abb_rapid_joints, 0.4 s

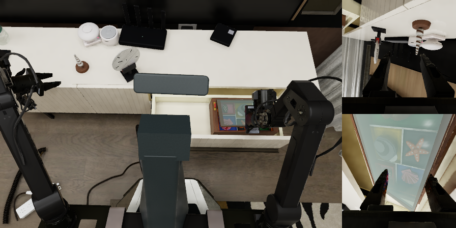R joints 2 102 -34 -25 3 91, 332 -313 145, 33 1 -95, -94 -4 -33, 60. L joints 35 113 -78 12 -68 -123, 432 434 262, 52 -61 -59, 69 71 -13, 49. Camera -5 -12 1069, 36 0 -93, 3 -100 1
T_ROB_R: MoveAbsJ [1.8,102.4,-34.2,-24.5,3.1,90.7], vmax, fine, tool0;
T_ROB_R: g_MoveTo 60.0;
T_ROB_L: MoveAbsJ [34.9,112.7,-78.3,11.7,-68.0,-122.9], vmax, fine, tool0;
T_ROB_L: g_MoveTo 49.2;

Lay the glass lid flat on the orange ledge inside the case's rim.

T_ROB_R: MoveAbsJ [1.8,103.6,-34.7,-22.7,2.5,91.1], vmax, fine, tool0;
T_ROB_L: g_MoveTo 49.8;
